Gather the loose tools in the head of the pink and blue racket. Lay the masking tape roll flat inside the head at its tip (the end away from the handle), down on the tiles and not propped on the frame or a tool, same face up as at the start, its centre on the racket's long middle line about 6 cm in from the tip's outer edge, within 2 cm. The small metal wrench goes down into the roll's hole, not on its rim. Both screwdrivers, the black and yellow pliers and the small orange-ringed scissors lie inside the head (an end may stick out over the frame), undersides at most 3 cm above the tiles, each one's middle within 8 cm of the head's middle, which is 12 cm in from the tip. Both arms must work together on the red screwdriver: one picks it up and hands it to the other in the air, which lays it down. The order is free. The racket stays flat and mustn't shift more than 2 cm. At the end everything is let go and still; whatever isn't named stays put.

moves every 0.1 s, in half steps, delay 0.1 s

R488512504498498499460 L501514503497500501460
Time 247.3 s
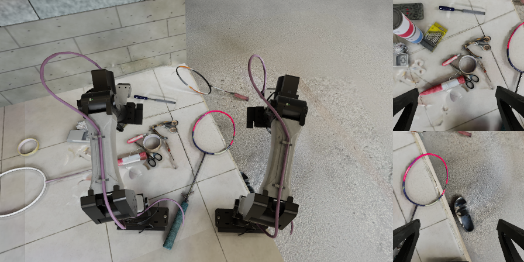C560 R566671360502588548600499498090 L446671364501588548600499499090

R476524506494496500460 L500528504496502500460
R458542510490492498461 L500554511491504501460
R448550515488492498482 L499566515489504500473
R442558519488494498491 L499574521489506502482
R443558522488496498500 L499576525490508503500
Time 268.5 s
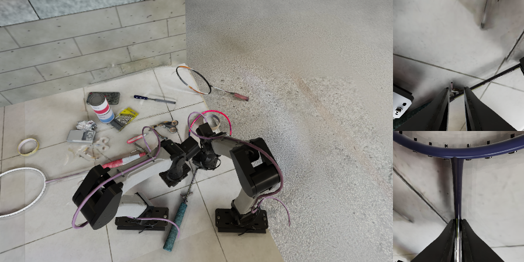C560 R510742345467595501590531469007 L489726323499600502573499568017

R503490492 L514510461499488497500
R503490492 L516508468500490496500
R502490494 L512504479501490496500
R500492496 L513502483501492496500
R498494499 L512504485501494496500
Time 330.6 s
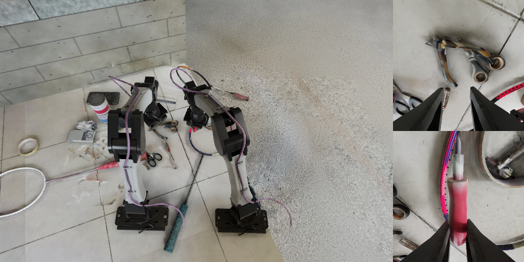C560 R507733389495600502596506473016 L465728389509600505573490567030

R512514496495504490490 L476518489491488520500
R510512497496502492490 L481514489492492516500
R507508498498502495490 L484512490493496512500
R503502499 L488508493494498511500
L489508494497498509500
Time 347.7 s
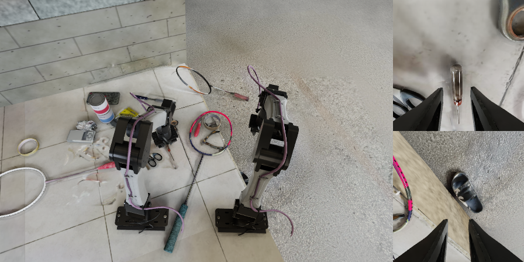C560 R574722375499600501597501475024 L475740370501600503589498545031

L499520497
L500520496493500502500
L498520493493500502500
L498518493493500502500
L500514496
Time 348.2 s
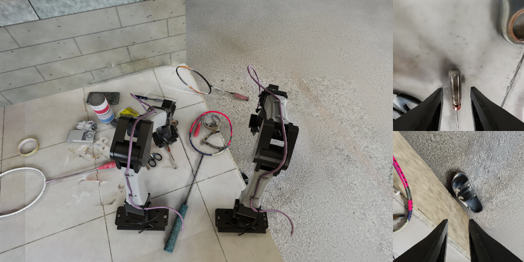C560 R574722375499600501597501475024 L475742371501600503589498545031

L501506498
L500502500500500500468
L500500500500500500468
L500500500500500500487
L500500500500500500487
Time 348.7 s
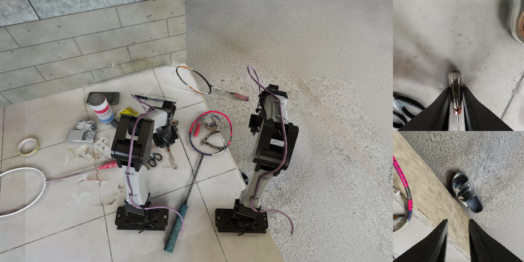C560 R574722375499600501597501475024 L475743370500600501589499545014

L500500500500500500487
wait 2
L500484500
L500468500
L500428500
L502388505
L515374512504504500490
L524380509503508499490
L540418502497522501490
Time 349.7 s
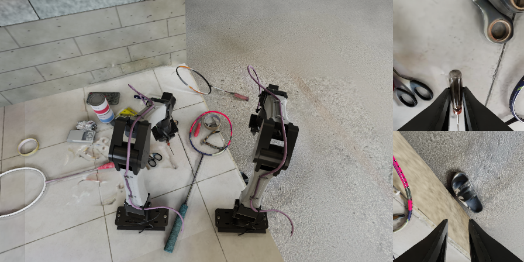C560 R574722375499600500597501475024 L476728374501600504589498545014

L554450498493536502490
L567474503493548502490
L572492512495550502490
L577500518495552502490
L579498523497552501490
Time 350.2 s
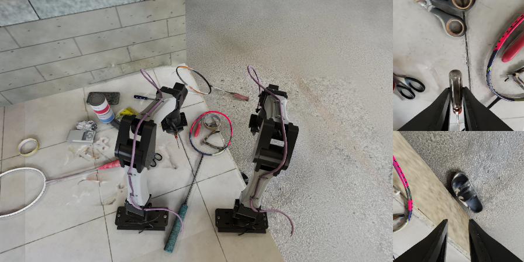C560 R574722375499600500597501475024 L488723377501600501598499520014

L579494529500552500490
L578494526500552500490
L578494525498552499490
L578496525497554501490
L573502521497554501490
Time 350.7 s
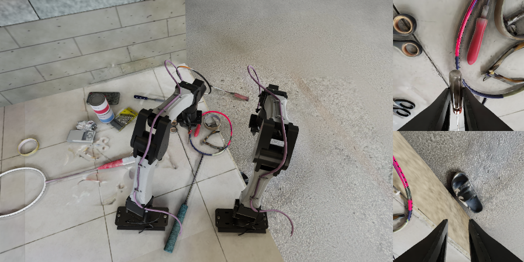C560 R574722375499600500597501475024 L504724385502600502599499488014

L567508516497554501490
L544506503497540501490
L532514501497528501490
L523520500497518501490
L524522505500512500490
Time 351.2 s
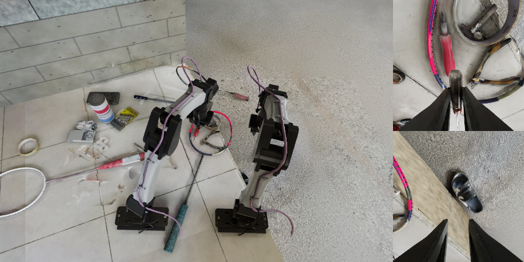C560 R574722375499600500597501475024 L512727388501600500594499466014

L526522505500510500490
L524512505503508499490
L521508506503506497490
L517508506503504497490
L515512506
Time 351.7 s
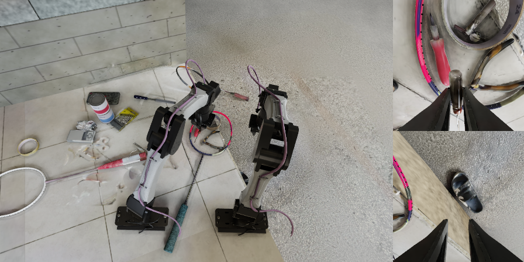C560 R574722375499600500597501475024 L513731388500600499593499463014

L514518503
L513522500
L511520498
L510516495
L508510495
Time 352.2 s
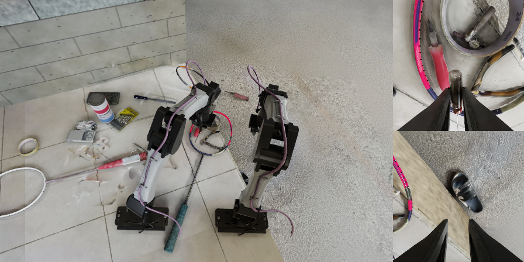C560 R574722375499600500597501475024 L514733389501600500593499463014

L508508495
L507508492
L507506492
L507506494
L503502499
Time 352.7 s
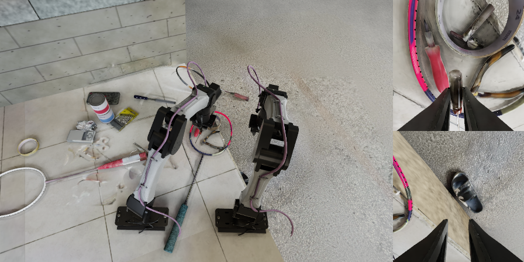C560 R574722375499600500597501475024 L515734389501600500593499462014

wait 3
L503498497
L505498491
L505498493
L505498493
L504506500
L503518499
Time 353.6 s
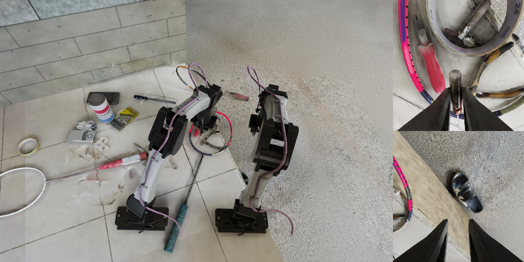C560 R574722375499600500597501475024 L516735387501600499592499461014

L503528499
L504534501
L505532504
L505532504
L506520502
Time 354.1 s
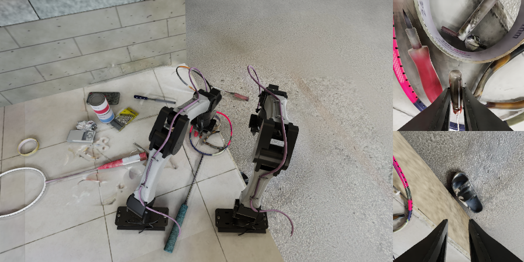C560 R574722375499600500597501475024 L515741387500600499592499461014

L506510502
L504510501
L504510501
L504510501
L504510501
L504510501503498499514
L504508501503498499505
L504506501
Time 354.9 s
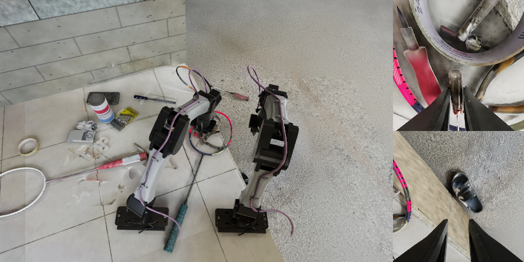C560 R574722375499600500597501475024 L515743387501600499592499461019

L503494503502500501495
L500494500
L498494499
L498494499
L498476499
L500458500
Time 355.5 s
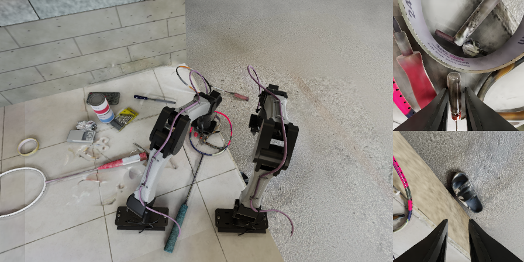C560 R574722375499600500597501475024 L516743387501600500592499461018

L494422504
L488396504
L473404503500512500528
L459418502500526500528
L443440505500540500515
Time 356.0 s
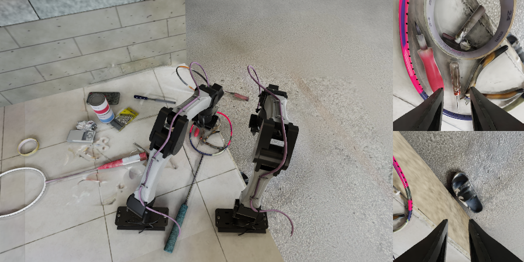C560 R574722375499600500597501475024 L516733388500600499591499458045

L436450513503550499500
L429460519504556495500
L428468516504562495500
L428476516503564497500
L430478521506566496500
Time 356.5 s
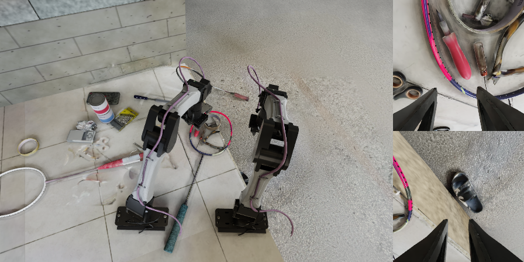C560 R574722375499600500597501475024 L502731390500600496575498434045

L432480522508566495500
L432478524508566495500
L432476524508566495500
L433476526510568495500
L432478522508568495500
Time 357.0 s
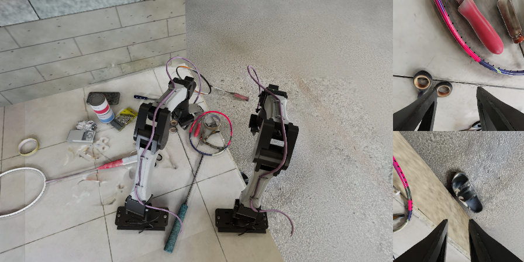C560 R574722375499600500597501475024 L490732394500600495550496414045

L435478521508566495500
L453474519508550495500
L458476515508546495500
L465476513508542496500
L464476510508538496500
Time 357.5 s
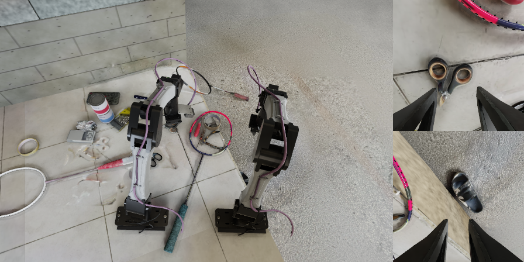C560 R574722375499600500597501475024 L480733397500600495519495402045

L464476510508534496500
L469478510508528496500
L474478507508524496500
L476476506506522496500
L476476506505522498500
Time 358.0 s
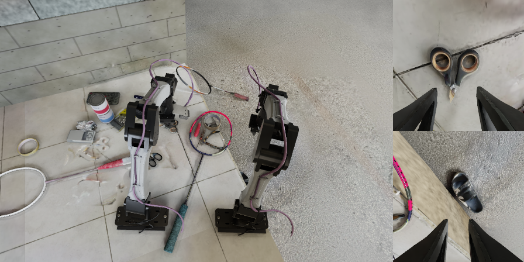C560 R574722375499600500597501475024 L475733398500600496504496400045

L476476506505520498500
L481476506505516498500
L487476506505510498500
L490476505506506496500
L492476504506504496500
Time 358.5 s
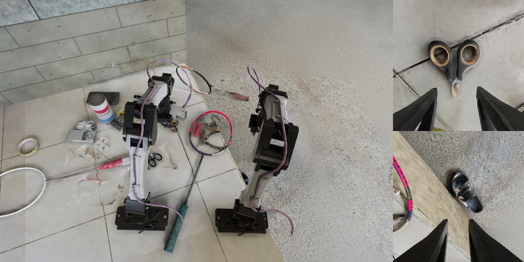C560 R574722375499600500597501475024 L473733399500600495497495400045

L492476504505504498500
L494476504505502498500
L497478503505502498500
L497478503505502498500
L499484502
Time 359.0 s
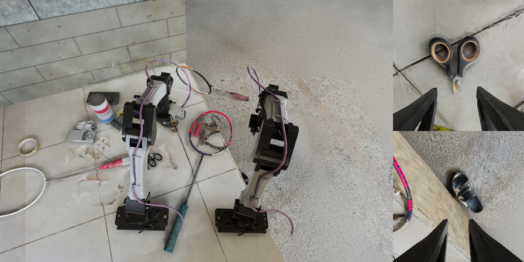C560 R574722375499600500597501475024 L472731399500600497495497400045

L503494499
L503502497
L503504497
L503504497
L503504497
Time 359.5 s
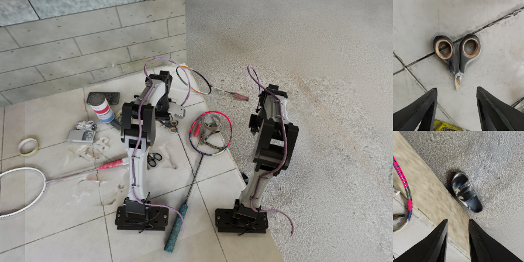C560 R574722375499600500597501475024 L471730400500600499495499400045

L501504498
L501504498
L501504498
L501504498
L501504498
L501534498
L501564498
L500564500
L502564505
L502562511
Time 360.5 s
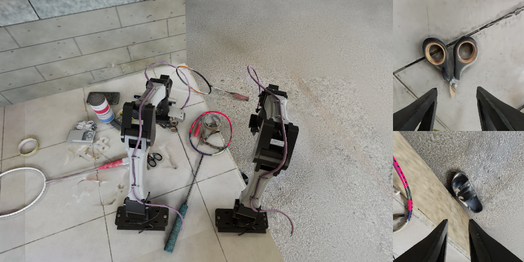C560 R574722375499600500597501475024 L471736398501600498495498400045

L502558507
L502554505
L502540505
L500530504
L502526501
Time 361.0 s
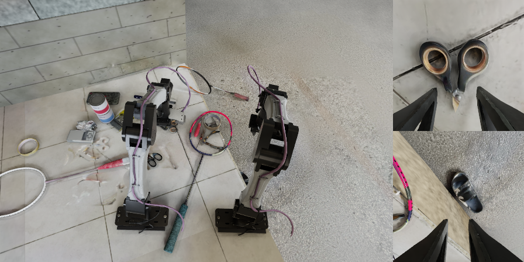C560 R574722375499600500597501475024 L472740399501600499495499400045

L501526498
L501526496
L500526496
L500522496
L501514498
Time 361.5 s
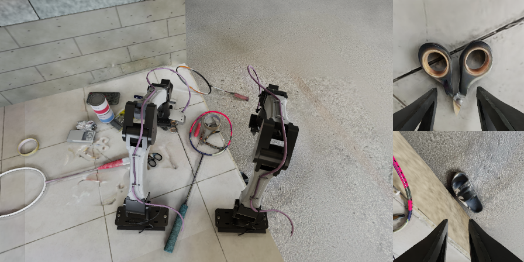C560 R574722375499600500597501475024 L472743399501600498495498400045

L502504501500500500460
L501502503500498500460
L499502497498500499473
L499502497498500499473
L499502497498500499473
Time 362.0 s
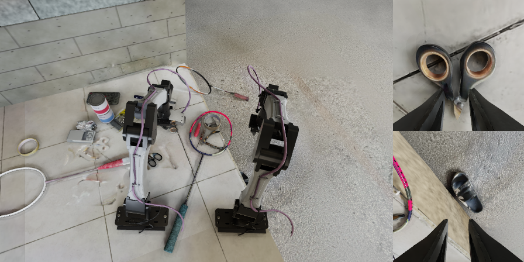C560 R574722375499600500597501475024 L472743400501600499495499400027

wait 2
L501486498
L501470498
L501430498
L499392502
L515374501504498500490
L529370490506496500490
L549394476504492500490
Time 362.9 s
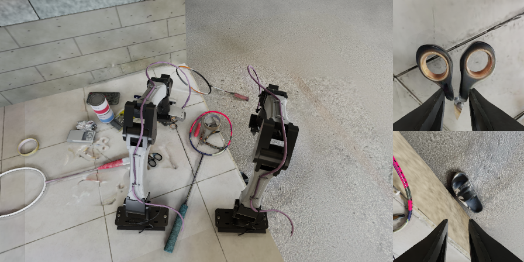C560 R574722375499600500597501475024 L472733399501600495495495400027

L569414470506488500490
L579436470506486500490
L581450470509482499490
L578456473511480500490
L575458474511480498490
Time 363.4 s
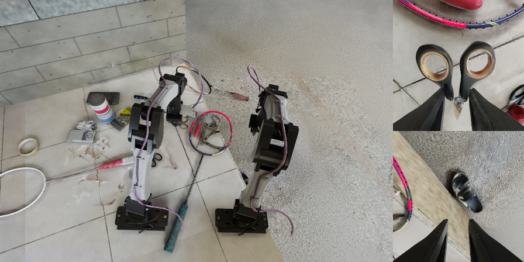C560 R574722375499600500597501475024 L487728393500600493500493400027

L577460477511480498490
L577462477511480498490
L577462477511478498490
L579464478511478498490
L579464478512478496490
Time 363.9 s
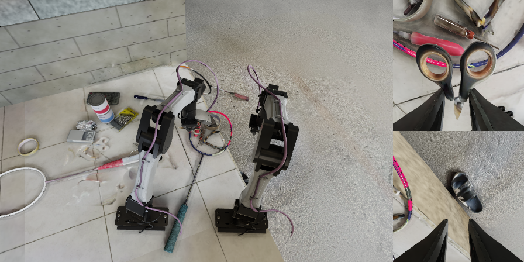C560 R574722375499600500597501475024 L503728386499600493508493401027

L580466480512480496490
L581472483512478496490
L577478488512478496490
L555484495510482497490
L540502500508486496490
